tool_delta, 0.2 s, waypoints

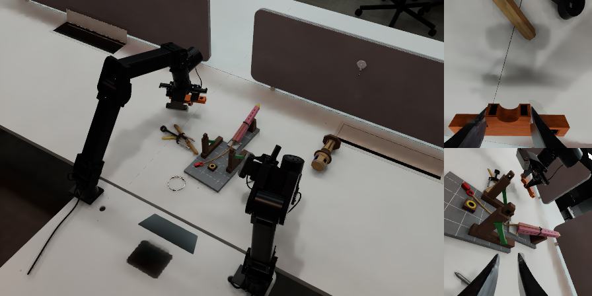R 100 1023 869, -52 30 80, 42 -72 55, 21. L -131 1055 1186, 4 99 17, -98 0 21, 48. Camera 1125, 0 74 67, 100 0 0

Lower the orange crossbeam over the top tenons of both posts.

R510504468502500501501 L526482480501500505456
